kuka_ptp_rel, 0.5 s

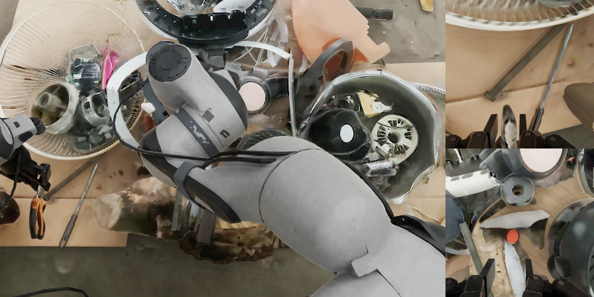R joints 29 29 9 -106 -13 129 62, 505 53 99, 0 -14 -99, -29 -95 13, 35. L joints 22 44 4 -122 -14 143 37, 389 477 -119, -30 -25 -92, 4 -97 25, 27. Camera 196 -17 1104, 27 3 -96, 11 -99 0

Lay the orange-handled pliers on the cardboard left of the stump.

R: PTP_REL {A1 -0.09, A2 0.80, A3 -0.06, A4 -0.07, A5 -0.08, A6 0.70, A7 -0.33}
R: GRIP(36.0)
L: PTP_REL {A1 0.07, A2 1.23, A3 -0.16, A4 0.60, A5 -0.16, A6 0.64, A7 0.12}
L: GRIP(0.1)
